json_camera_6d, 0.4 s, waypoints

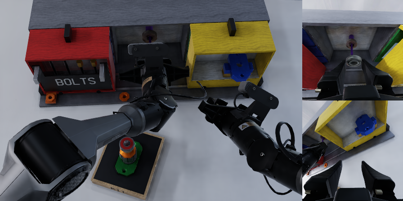R 159 17 743, -20 -37 91, 84 40 36, 47. L 5 -104 811, -3 -56 83, 100 -4 1, 38. Camera 755, 0 -48 -88
{"right": {"position": [0.159, 0.017, 0.743], "rotation": [0.495, -0.837, -0.234, 0.845, 0.400, 0.355], "gripper": 0.047}, "left": {"position": [0.005, -0.104, 0.811], "rotation": [-0.032, -0.828, -0.560, 0.999, -0.044, 0.008], "gripper": 0.038}}

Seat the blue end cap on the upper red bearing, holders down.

{"right": {"position": [0.193, 0.002, 0.730], "rotation": [0.322, -0.839, -0.438, 0.939, 0.225, 0.259], "gripper": 0.048}, "left": {"position": [0.002, -0.106, 0.814], "rotation": [-0.020, -0.826, -0.563, 0.999, -0.041, 0.025], "gripper": 0.031}}
